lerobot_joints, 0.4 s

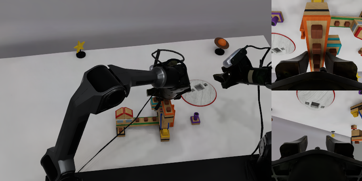R joints -18 96 -31 -75 -43 31, 354 -250 185, 69 49 -54, -61 79 -7, 44. L joints -65 120 -86 35 56 -84, 289 -36 165, 49 2 -87, -2 100 1, 31. Camera -489 151 1047, 68 -7 -73, -11 -99 0
{"right_j1.pos": -18.3, "right_j2.pos": 96.3, "right_j3.pos": -31.2, "right_j4.pos": -75.2, "right_j5.pos": -43.3, "right_j6.pos": 31.1, "right_grip.pos": 44, "left_j1.pos": -64.7, "left_j2.pos": 119.6, "left_j3.pos": -85.5, "left_j4.pos": 35.2, "left_j5.pos": 55.5, "left_j6.pos": -84.1, "left_grip.pos": 31}

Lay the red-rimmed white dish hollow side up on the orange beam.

{"right_j1.pos": -18.3, "right_j2.pos": 96.3, "right_j3.pos": -31.2, "right_j4.pos": -75.2, "right_j5.pos": -43.3, "right_j6.pos": 31.1, "right_grip.pos": 5, "left_j1.pos": -64.6, "left_j2.pos": 119.2, "left_j3.pos": -85.5, "left_j4.pos": 35.1, "left_j5.pos": 55.5, "left_j6.pos": -83.6, "left_grip.pos": 47}
